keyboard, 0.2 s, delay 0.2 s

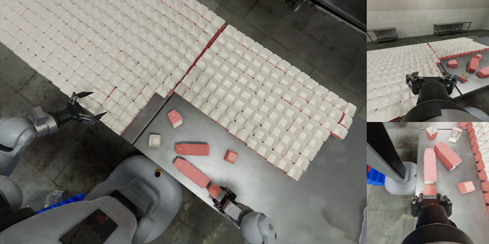R 149 936 -183, -27 94 21, 60 0 80, 52. L -345 785 205, 65 57 51, 60 3 -80, 102. Camera 975, 0 99 15, 100 0 0

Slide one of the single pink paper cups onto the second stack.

R> s1 x10
